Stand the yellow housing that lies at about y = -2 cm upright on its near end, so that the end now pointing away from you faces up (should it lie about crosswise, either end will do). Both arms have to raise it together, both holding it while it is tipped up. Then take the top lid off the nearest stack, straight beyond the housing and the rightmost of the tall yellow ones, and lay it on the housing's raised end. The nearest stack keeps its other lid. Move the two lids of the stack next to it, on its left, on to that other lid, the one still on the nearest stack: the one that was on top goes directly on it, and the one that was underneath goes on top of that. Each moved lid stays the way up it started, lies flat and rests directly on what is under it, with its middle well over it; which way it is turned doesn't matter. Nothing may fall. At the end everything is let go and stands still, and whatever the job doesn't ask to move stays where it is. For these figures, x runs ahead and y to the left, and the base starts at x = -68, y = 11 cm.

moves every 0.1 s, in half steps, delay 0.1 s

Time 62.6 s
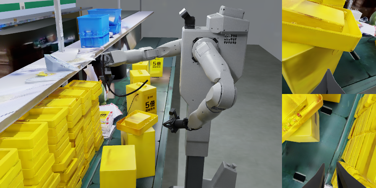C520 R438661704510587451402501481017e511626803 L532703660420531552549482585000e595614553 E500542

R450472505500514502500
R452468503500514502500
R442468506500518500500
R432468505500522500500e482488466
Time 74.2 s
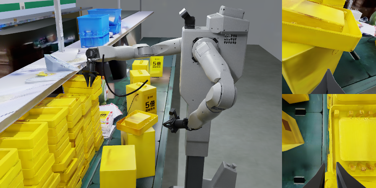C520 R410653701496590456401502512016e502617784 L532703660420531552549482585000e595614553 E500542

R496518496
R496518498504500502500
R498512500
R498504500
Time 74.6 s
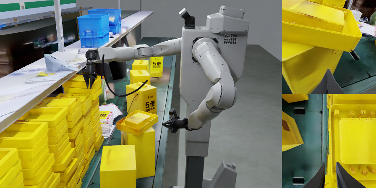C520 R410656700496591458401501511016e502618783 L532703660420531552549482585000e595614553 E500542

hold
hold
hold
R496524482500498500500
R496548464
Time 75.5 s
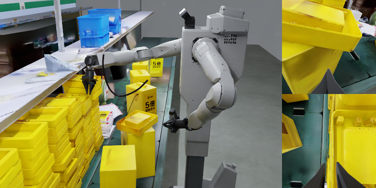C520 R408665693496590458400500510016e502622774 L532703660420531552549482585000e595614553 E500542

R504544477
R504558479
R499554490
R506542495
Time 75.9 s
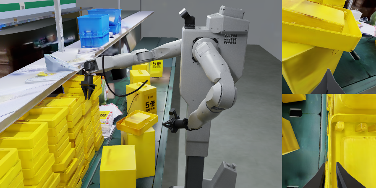C520 R408674689497591458400501509016e503624769 L532703660420531552549482585000e595614553 E500542

R504522498
R500510500
R498504500500498500483
R500502500500498500483
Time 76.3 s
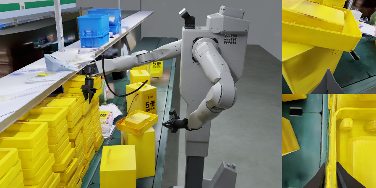C520 R408678689496590458400500509004e503626768 L532703660420531552549482585000e595614553 E500542

hold
hold
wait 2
R504466500
R504432500500500502497
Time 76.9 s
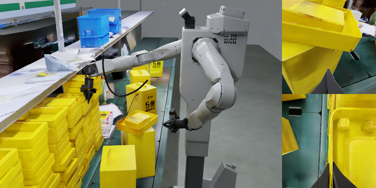C520 R409677689498591458400501509004e503625769 L532703660420531552549482585000e595614553 E500542

R502410500
R494402501499500508497
R506412501499502506497
R524428498
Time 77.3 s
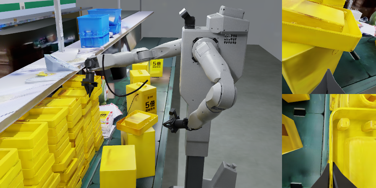C520 R412662689497591459400500509004e502621774 L532703660420531552549482585000e595614553 E500542

R546446495
R556456494
R556460494
R556462494
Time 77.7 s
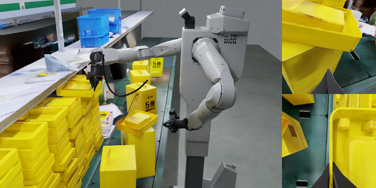C520 R423654687497591459400500508004e503620782 L532703660420531552549482585000e595614553 E500542

R556462494
R552464495
R530474497
R522478500
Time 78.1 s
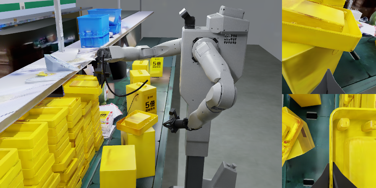C520 R434649685498591459400501508004e504618789 L532703660420531552549482585000e595614553 E500542

R522476500
R521464506e489398547
R511450505499502506497e492414535
R502450504499500506497
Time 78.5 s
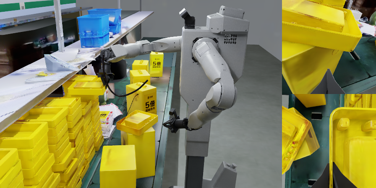C520 R440648685499591458400503508004e503609794 L532703660420531552549482585000e595614553 E500542

R502468502
R506486499e499464512
R510490499e499462512
R504476500
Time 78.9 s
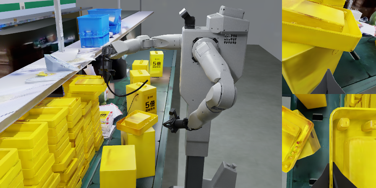C520 R443647685500591459400504508004e503602797 L532703660420531552549482585000e595614553 E500542

R498468498499502506497
R496478498
R494486499
R494492501
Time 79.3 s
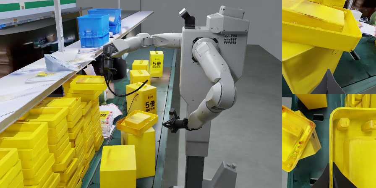C520 R443643684499591458400502508004e503598798 L532703660420531552549482585000e595614553 E500542

R494492501
R494492501
R492490499
R494492501
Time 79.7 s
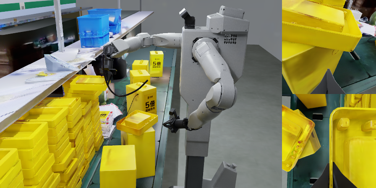C520 R443644685498591459400502509004e503598798 L532703660420531552549482585000e595614553 E500542

R496494500
R498496498
hold
hold
hold
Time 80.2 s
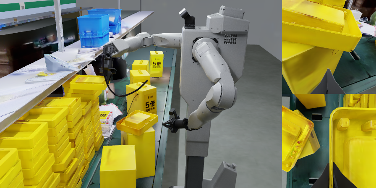C520 R443643685497591458400501509004e503598799 L532703660420531552549482585000e595614553 E500542

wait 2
R503500530
R506500560500502500497
R506500582500506500497
R500502560e519476550
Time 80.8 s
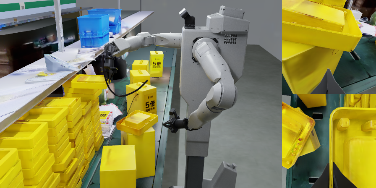C520 R444643692497591458400501509004e505597804 L532703660420531552548482586000e595614553 E500542

R500504558e519472548
R506496562502502502497
R512494573
R502500558
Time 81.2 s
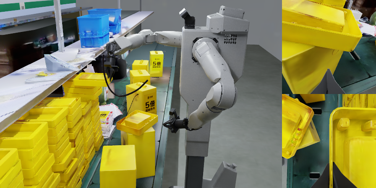C520 R446642703496590458401501511004e509594814 L532703660420531552549482586000e595614553 E500542

R498504559502506500497
R507504564
R512506575500504500497e536484557
R502504558e526484542
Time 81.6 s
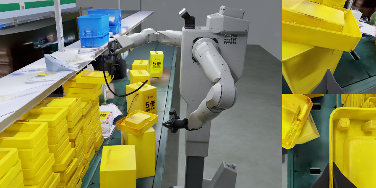C520 R447643715495590458401501513004e514592823 L532703660420531552549482585000e595614553 E500542

R490498557
R488500562502502500497
R493502549
R470506541
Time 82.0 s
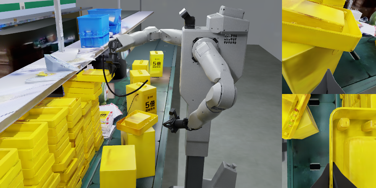C520 R445643726494591458401501516004e518590828 L532703660420531552549482585000e595614553 E500542

R453508533
R436512523e484514478
R429510513e476522466
R454510503
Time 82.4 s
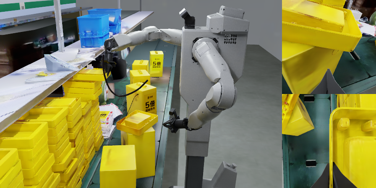C520 R437643730499590457401506515004e518590827 L532703660420531552549482585000e595614553 E500542

R439516510503504510496
R416510519503504514495
R396508523504506518495
R374508528507508523494e471518453
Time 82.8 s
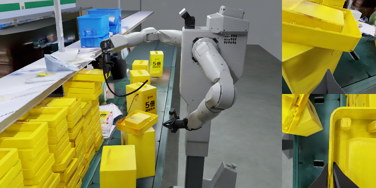C520 R437645731508589455402515512007e516593824 L532703660421531552549482585000e594614553 E500542

R376512526507510525493e473524455
R378524522509512527493
R378522522509512529514
R380514521509512529511
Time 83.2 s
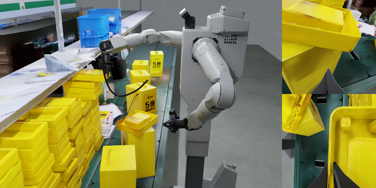C520 R437645731510588454402516511008e516595824 L532703661421531553549482585000e594614553 E500542

R380512524509512529509
R382508525509512529507
R382506528509512529507 B503500506
R385506530509512529507 B504500508
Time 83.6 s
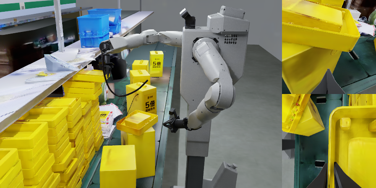C520 R437647731509588454402516512010e517595823 L532703661421531553550482585000e593614553 E500542

R389462552510512529507 B504500510
R397420575510512529507 B505500511
R400426571510514531507e500472502 B505500513
R444412566508516529505e520474528 B505500515
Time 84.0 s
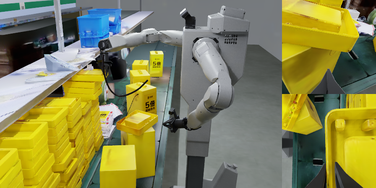C520 R421637742491591459402499518017e518592824 L532703662422531554551482584000e592614553 E500542

R555426533 B505500517
R557476517501498492500 B503500515
R520498512 B502500509
R504510502
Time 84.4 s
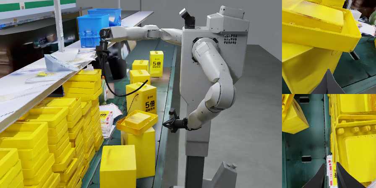C520 R426625742492590457401499517017e519587828 L532703660420531552549482585000e594614553 E500542

R504512500
R504512502
R504510502
R502506500
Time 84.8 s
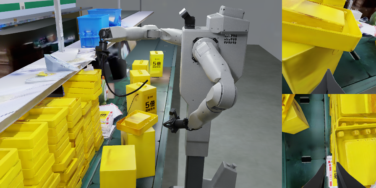C520 R426626741492590458401499516017e518587827 L532703660420531552549482586000e595614553 E500542

R502504500
R502504500
hold
hold
